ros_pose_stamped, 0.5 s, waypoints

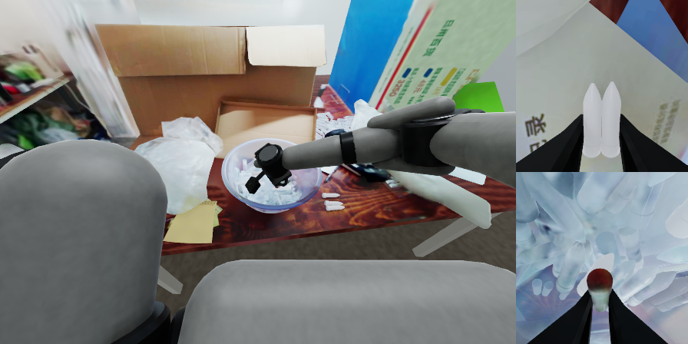R 489 -29 80, 16 -41 -90, 90 44 -4, 14. L 445 562 50, 2 -10 -100, -99 -17 0, 30. Base. Camera 63 59 572, 70 0 -72, 0 -100 0
right_pose: {position: {x: 0.4895, y: -0.0286, z: 0.0802}, orientation: {x: 0.513, y: 0.829, z: -0.135, w: 0.178}}
right_gripper: {position: 0.0139}
left_pose: {position: {x: 0.4451, y: 0.5623, z: 0.0500}, orientation: {x: 0.763, y: -0.644, z: 0.038, w: 0.032}}
left_gripper: {position: 0.0298}
base: {forward: 0.0000, left: 0.0000, turn_left: 0.000}

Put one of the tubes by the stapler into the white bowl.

right_pose: {position: {x: 0.4938, y: -0.0261, z: 0.0813}, orientation: {x: 0.515, y: 0.827, z: -0.129, w: 0.184}}
right_gripper: {position: 0.0273}
left_pose: {position: {x: 0.4451, y: 0.5657, z: 0.0470}, orientation: {x: 0.763, y: -0.645, z: 0.040, w: 0.028}}
left_gripper: {position: 0.0427}
